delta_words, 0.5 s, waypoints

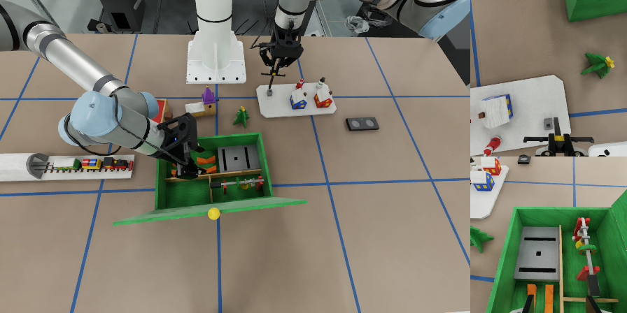R -70 565 243, 54 84 8, 14 0 -99, 66. L 166 536 584, 0 100 0, -100 0 6, 14. Camera 707, 4 91 42, 100 -5 0

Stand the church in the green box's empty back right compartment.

R left 14 up 5 away 72 ccw 2 tipright 2 open 1 L left 22 up 36 near 49 cw 14 close 14
